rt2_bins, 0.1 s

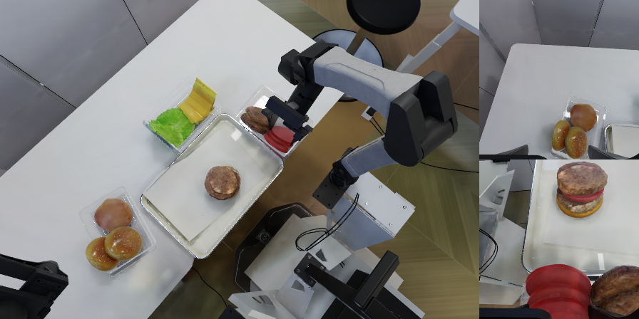R 214 -262 55, -4 70 -72, 100 -2 -8, 72. L 347 300 297, 72 2 -69, 3 -100 0, 74. Camera 153 5 765, 15 -18 -97, -77 -64 0

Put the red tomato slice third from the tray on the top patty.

0 129 128 131 128 128 128 18 128 128 128 128 128 128 0
